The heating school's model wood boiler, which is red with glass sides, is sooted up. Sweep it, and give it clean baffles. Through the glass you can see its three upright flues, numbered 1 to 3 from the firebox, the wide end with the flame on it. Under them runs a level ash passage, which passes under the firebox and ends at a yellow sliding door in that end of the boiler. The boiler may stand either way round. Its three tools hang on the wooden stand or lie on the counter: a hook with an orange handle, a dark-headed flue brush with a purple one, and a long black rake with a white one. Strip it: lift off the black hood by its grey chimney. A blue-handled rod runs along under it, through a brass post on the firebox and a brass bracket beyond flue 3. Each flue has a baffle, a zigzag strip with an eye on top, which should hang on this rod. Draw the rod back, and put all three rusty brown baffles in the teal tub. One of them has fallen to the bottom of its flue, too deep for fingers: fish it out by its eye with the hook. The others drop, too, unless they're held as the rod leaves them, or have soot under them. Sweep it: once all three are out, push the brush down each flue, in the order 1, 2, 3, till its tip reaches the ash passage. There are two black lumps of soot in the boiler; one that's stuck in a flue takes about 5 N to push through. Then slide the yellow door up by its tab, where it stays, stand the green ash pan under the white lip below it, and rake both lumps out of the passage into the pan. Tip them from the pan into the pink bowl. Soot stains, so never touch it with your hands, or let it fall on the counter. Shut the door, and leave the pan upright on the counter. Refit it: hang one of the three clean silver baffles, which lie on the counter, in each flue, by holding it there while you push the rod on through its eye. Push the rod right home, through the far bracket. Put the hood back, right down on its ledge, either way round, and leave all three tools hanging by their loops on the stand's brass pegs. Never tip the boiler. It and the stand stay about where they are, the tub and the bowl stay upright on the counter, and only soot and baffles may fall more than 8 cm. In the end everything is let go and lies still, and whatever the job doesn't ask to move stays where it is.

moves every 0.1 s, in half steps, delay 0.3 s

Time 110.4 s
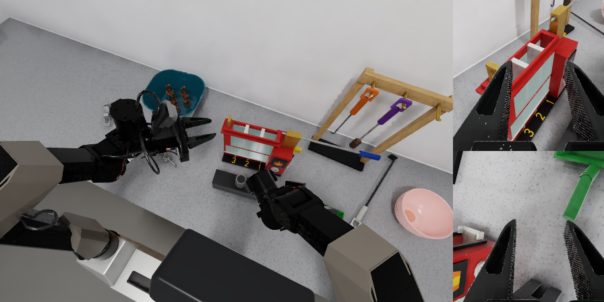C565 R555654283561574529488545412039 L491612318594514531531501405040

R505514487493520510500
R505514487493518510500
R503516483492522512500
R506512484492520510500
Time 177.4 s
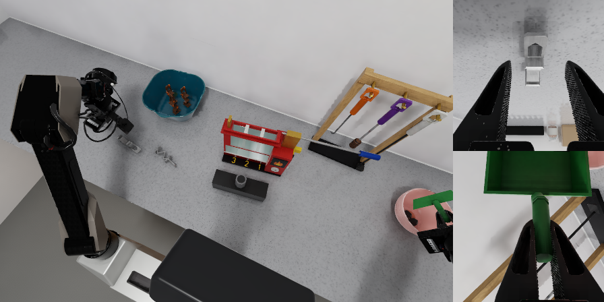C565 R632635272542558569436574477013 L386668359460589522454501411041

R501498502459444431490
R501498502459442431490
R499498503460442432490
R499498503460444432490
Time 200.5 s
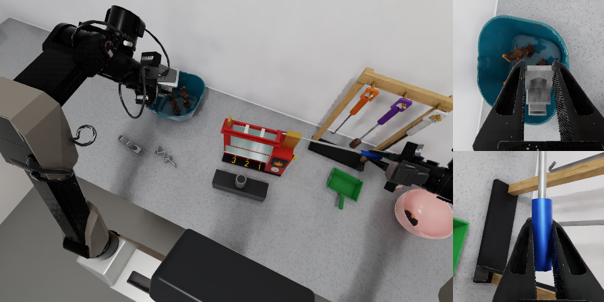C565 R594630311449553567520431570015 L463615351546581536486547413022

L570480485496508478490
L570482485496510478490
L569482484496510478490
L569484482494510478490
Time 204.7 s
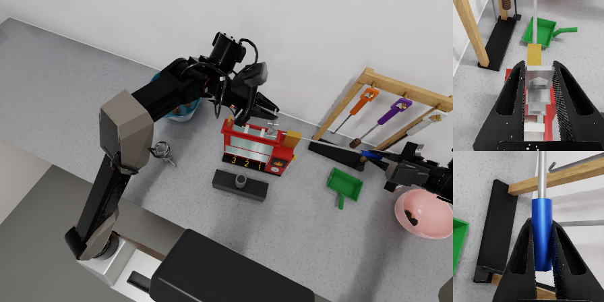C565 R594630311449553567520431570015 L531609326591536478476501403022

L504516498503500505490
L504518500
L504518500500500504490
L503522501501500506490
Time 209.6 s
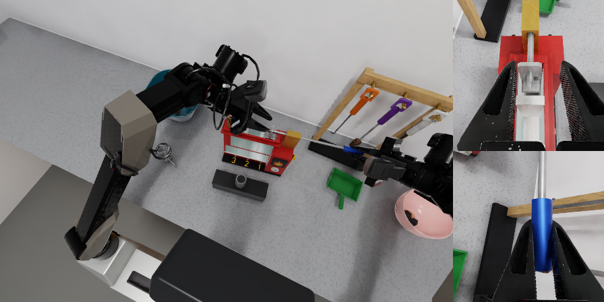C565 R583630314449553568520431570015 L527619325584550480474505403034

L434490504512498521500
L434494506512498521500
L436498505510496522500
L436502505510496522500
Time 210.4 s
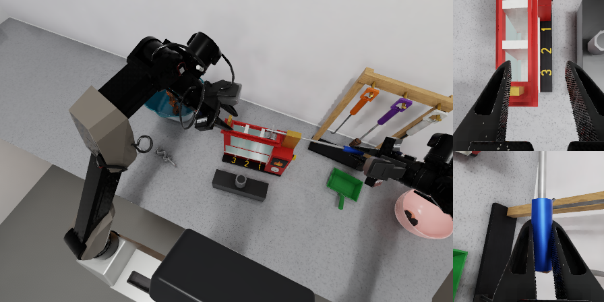C565 R583630314449553568520431570015 L503619326565575491472513405042

L437518502506498523500
L439520502506500523500
L439522502506500522500
L440526503506498522500
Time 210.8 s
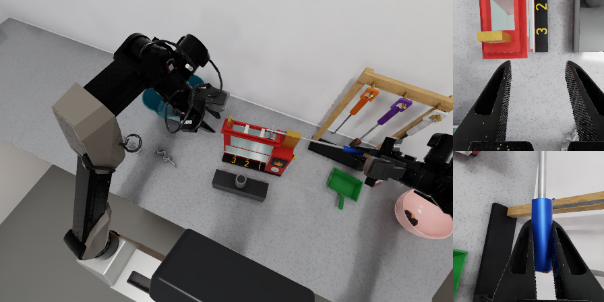C565 R583630314449553568520431570015 L491623326552585496470514406042

L442528503506498522500
L444528502505500520500
L444530504505500520500
L443530504507498519500
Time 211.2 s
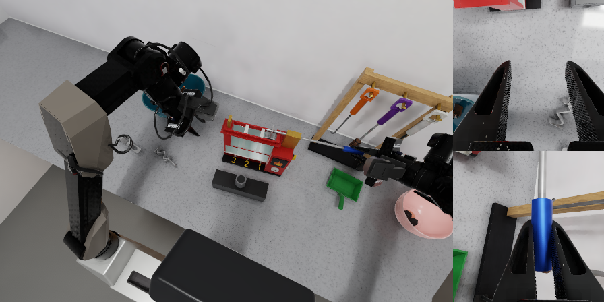C565 R583630314449553568520431570015 L480629327537593499466513407042

L444532504507500519500
L444530502505500520500
L444532502505500520500
L444534504505500520500
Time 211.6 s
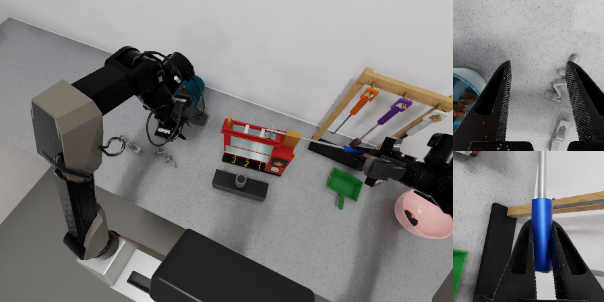C565 R583630314449553568520431570015 L470635327524597503463512408042

L444534502505502520500
L445532501505502520500
L445532501505500520500
L446532503507502519500
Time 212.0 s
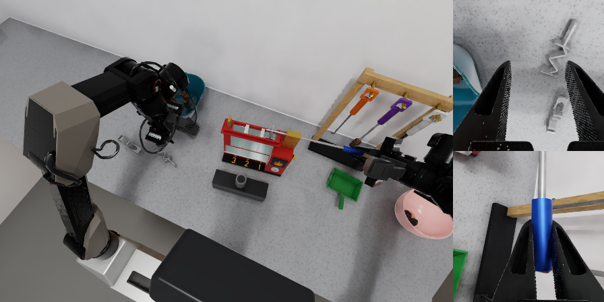C565 R583630314449553568520431570015 L459642328510599507460510409042

L444534502507502519500
L443534500505502520500
L445534499505504520500
L445534501505504520500
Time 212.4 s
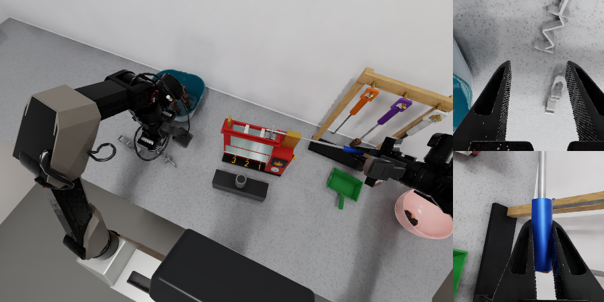C565 R583630314449553568520431570015 L449649329496599512456509411042

L445534501505502520500
L445534501507502519500
L445534499507504519500
L448532497504504518500
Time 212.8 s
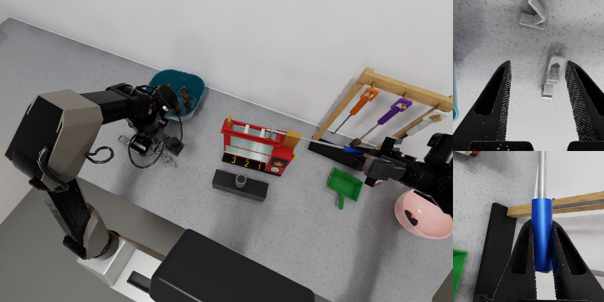C565 R583630314449553568520431570015 L439656330482597517451506413042

L455528499503502516500
L462522500503502512500
L477514497501500506500
L479512497501500506500
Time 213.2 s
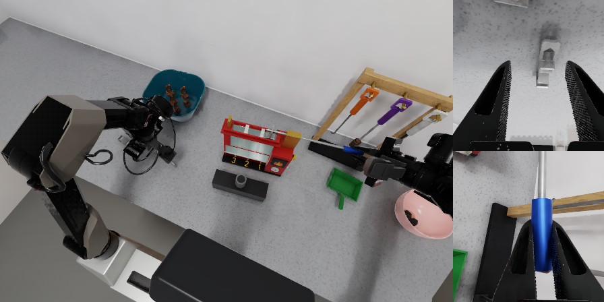C565 R583630314449553568520431570015 L430662330471593523446504416042

L480512500503500505500
L479512498501500506500
L480510500501500506500
L482510499501500506500
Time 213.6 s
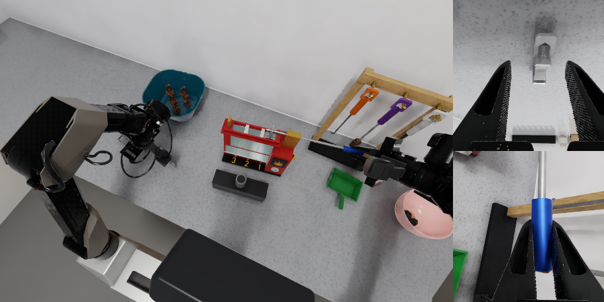C565 R583630314449553568520431570015 L426665331467591525445503417042

L481512498
L481512498501500506500
L486508498
L493506499
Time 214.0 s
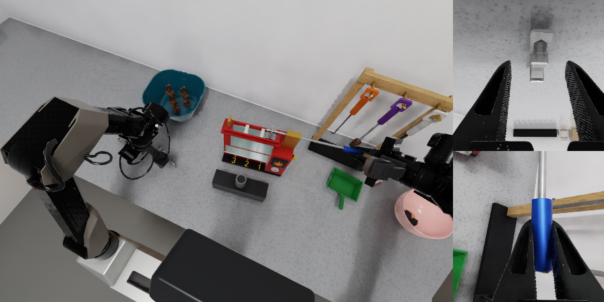C565 R583630314449553568520431570015 L423666331464589527443502418042

L496502500
L496502500
L496502500
L496502500
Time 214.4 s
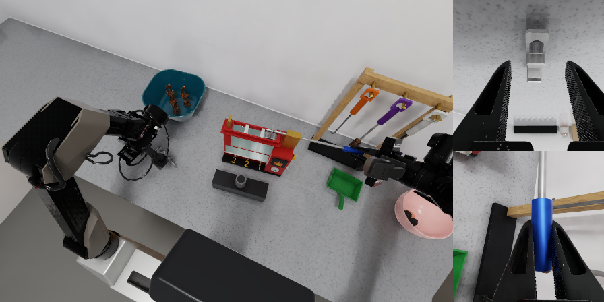C565 R583630314449553568520431570015 L422667331462588528443501418042

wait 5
L495512503500500500494
L490524507499500498494
L483532506
L483534506
L490522502
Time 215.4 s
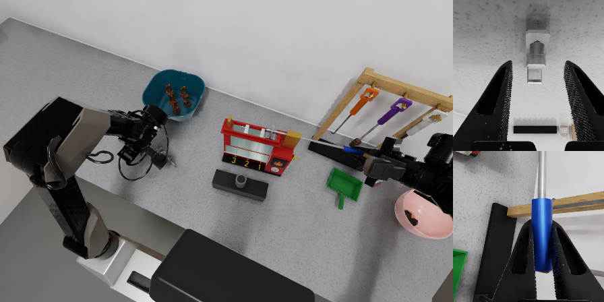C565 R583630314449553568520431570015 L421669331462588528443501418038

L492520502
L493522503
L490522502
L494514501
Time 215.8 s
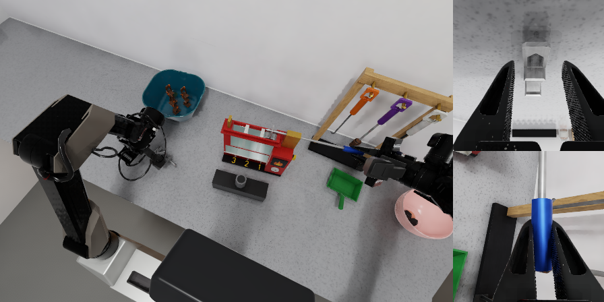C565 R583630314449553568520431570015 L418673333462588528443501418037

L496512500
L496514502
L495516503
L495516503
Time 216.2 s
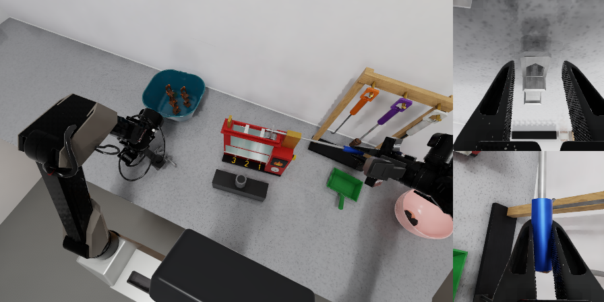C565 R583630314449553568520431570015 L417677333461588527443501418037

L495514503
L497508499499500498464
L499504498499498498464
L502502499500500500479
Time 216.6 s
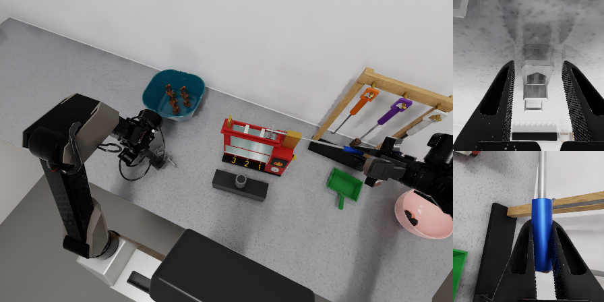C565 R583630314449553568520431570015 L416679334462588528443501418037

L502500499500500500480
L502502499500500500480
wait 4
L499464498
L500426500
L522410505500498491490
L541412512501498484490
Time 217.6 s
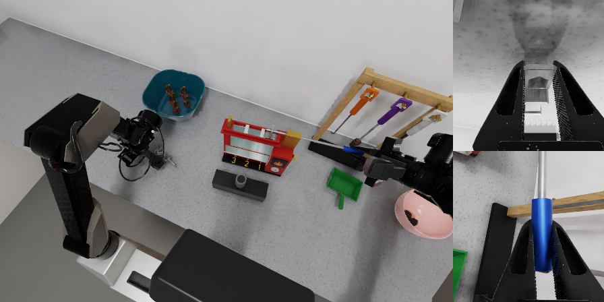C565 R583630314449553568520431570015 L415679334461588526444500417022

L562420505496496478490
L580426501491496471490
L591426498489496467490
L592426493489494466490
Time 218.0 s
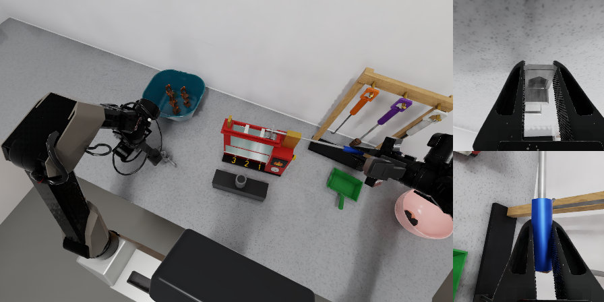C565 R583630314449553568520431570015 L419666332466592520446498416022

L589428492488494464490
L583432493488494464490
L577438495489494466490
L574442494487494466490
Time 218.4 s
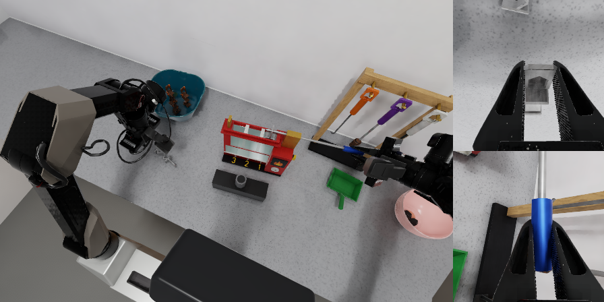C565 R583630314449553568520431570015 L436653329488599508451501413022

L573444495486492465490
L572446498488492464490
L569446497489492466490
L569446497487492466490
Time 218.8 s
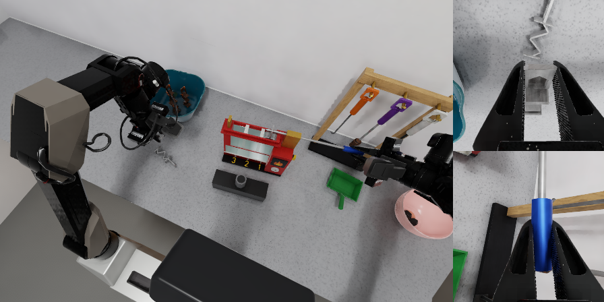C565 R583630314449553568520431570015 L451641326513599497457503410022

L570446494488494464490
L570448494488494464490
L569448492488492464490
L572446493488492464490
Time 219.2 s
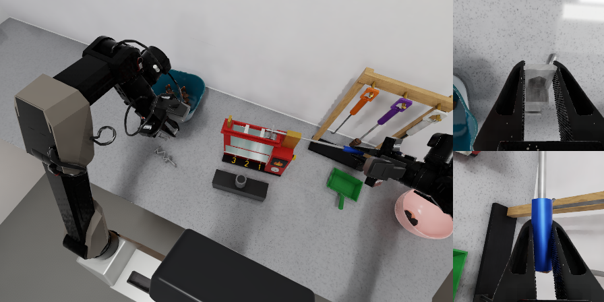C565 R583630314449553568520431570015 L465630325539591488465503407022

L567452491492496468490
L562456491496498471490
L558460491494498472490
L558462493495498474490
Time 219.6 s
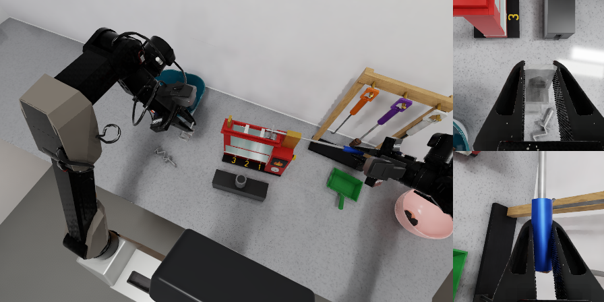C565 R583630314449553568520431570015 L479620323561577482472500404022

L557466496495498476490
L559470495496498478490
L560474497497500479490
L561474498499502478490
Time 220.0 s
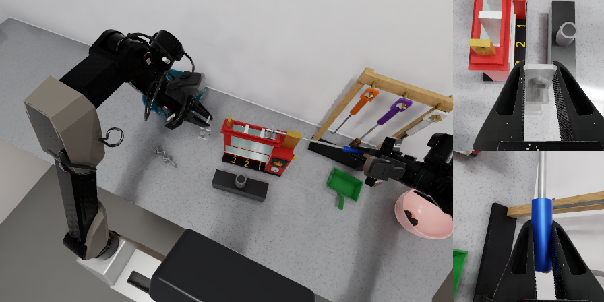C565 R583630314449553568520431570015 L491613323575563480475499403022

L562482505500502480490
L561490509499502483490
L558496511498502486490
L550498512499502489490
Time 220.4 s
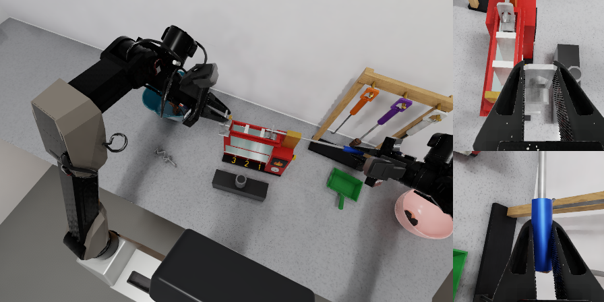C565 R583630314449553568520431570015 L502608324584551481477500403022

L540498510500502491490
L525496506501502493490
L520498504502502495490
L520494506502502495490
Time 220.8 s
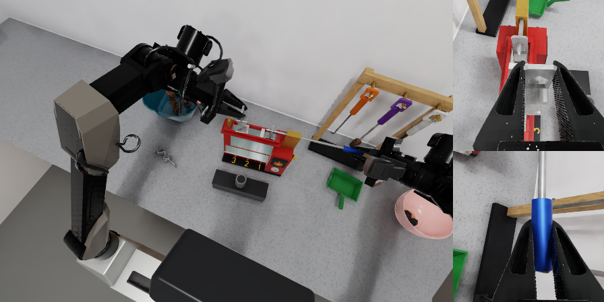C565 R583630314449553568520431570015 L512608327588544480478500403022

L521494503502502495490
L520496504
L517496503500502496490
L517496503
